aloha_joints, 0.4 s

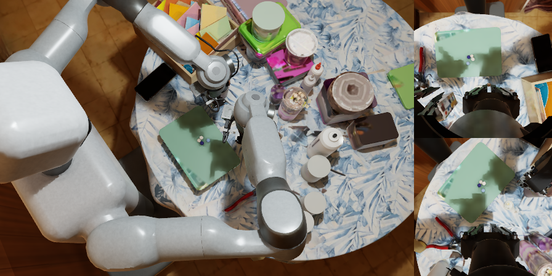R joints 40 56 -94 96 17 -18 -62, 454 -116 132, 0 0 -100, 76 65 0, 21. L joints -31 -67 84 -93 12 -24 65, 446 41 131, -1 0 -100, 7 100 0, 11. Camera 150 -333 1393, 16 22 -96, 81 -59 0
[-0.544, -1.166, 1.469, -1.615, 0.210, -0.415, 1.128, 0.13, 0.692, 0.975, -1.635, 1.683, 0.292, -0.312, -1.080, 0.23]

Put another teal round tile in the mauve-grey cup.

[-0.530, -1.128, 1.442, -1.384, 0.058, -0.258, 1.182, 0.07, 0.661, 1.113, -1.655, 1.812, 0.160, -0.218, -1.026, 0.24]
